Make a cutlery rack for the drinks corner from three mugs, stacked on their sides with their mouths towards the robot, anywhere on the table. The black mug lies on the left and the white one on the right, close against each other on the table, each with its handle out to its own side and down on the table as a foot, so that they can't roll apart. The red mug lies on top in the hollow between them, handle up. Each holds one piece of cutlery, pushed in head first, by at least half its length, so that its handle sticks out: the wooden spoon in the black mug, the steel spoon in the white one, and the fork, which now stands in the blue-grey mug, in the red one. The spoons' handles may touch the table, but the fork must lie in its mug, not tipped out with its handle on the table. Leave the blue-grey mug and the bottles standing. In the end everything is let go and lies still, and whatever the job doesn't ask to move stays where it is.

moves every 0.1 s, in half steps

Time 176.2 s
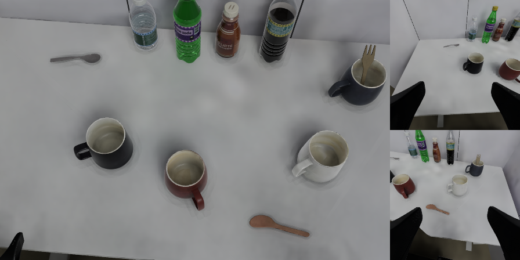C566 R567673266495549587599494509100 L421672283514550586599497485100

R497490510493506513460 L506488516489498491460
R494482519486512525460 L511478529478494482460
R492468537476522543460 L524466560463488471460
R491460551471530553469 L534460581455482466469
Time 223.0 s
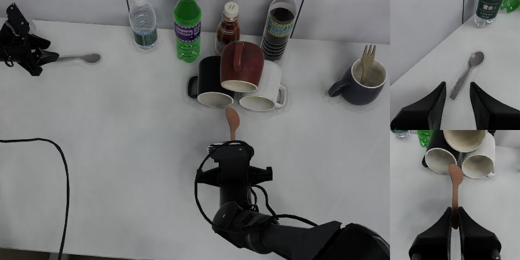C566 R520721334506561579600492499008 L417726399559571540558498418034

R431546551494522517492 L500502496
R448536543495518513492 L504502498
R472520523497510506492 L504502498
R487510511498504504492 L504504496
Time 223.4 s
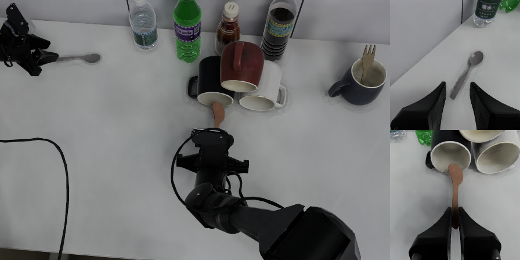C566 R512727340510564576599498489008 L417726399559571539557498418034

R496502504 L502504498
hold
hold
hold
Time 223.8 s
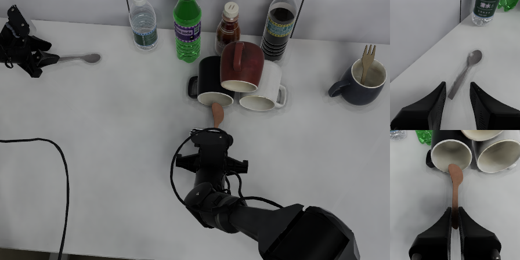C566 R512728340509564576599498489008 L417727398560571538556497417034

L502496502
L502496502
hold
hold
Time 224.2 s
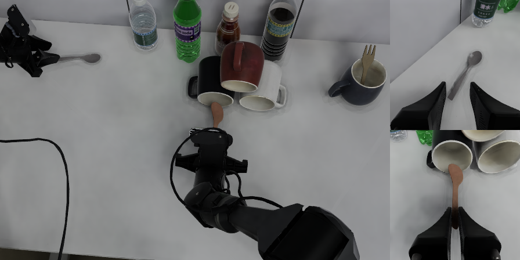C566 R511727340509564576599499489008 L418726399560570538556497418034

hold
hold
R499504512499500490492 L504512504
R498506522500498480492 L509526507
R500512544498498476492 L511540511
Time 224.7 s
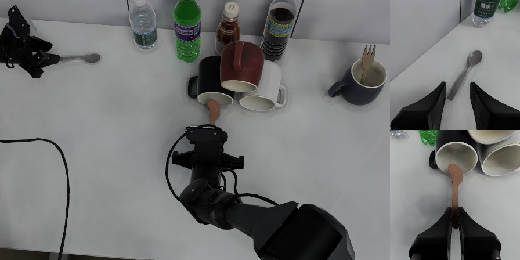C566 R510728343510564576599494491008 L418728399561570538556496417034

R508516560498500478492 L513552513
R515516569499502486492 L513546513500502502500
R523516570499504492492 L511536513
R522514560 L507520511
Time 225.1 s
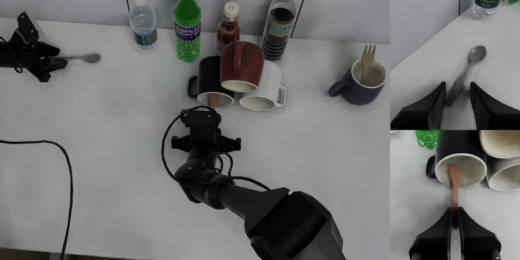C566 R510731353515563577599487492008 L420734400561570537555495417034

R517514551 L503510508
R509514535 L501506506
R506514525 L498504504
R505510514 L498504504
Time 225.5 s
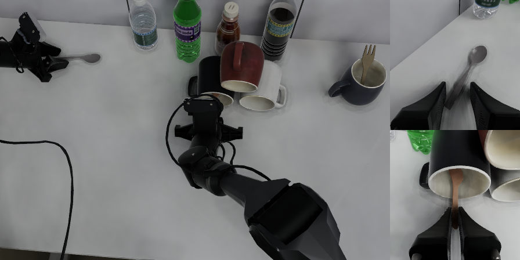C566 R512733360516562577599487491008 L420735400561570537555496417034

R505508506 L498504504
R504506500 L500504502
R502506498 L500504502
R502506498
